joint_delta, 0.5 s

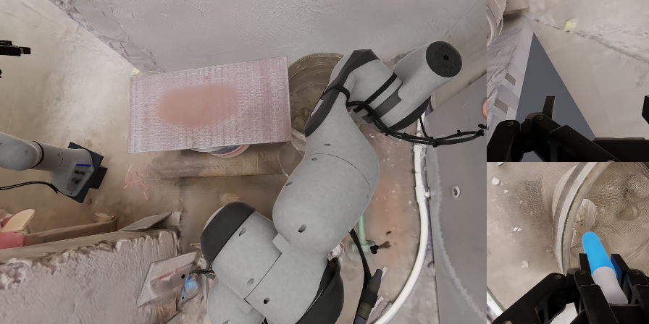R joints -25 8 9 -117 13 123 -18, 561 -591 358, 5 21 -98, 11 97 21, 29. L joints 4 -63 7 -161 2 127 7, 350 529 515, 48 -1 -88, 0 100 -1, 89. Camera 216 -520 1168, 7 24 -97, 38 -90 -20

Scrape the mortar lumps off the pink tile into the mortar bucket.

R500492501483502513481501 L500500500500500500500501
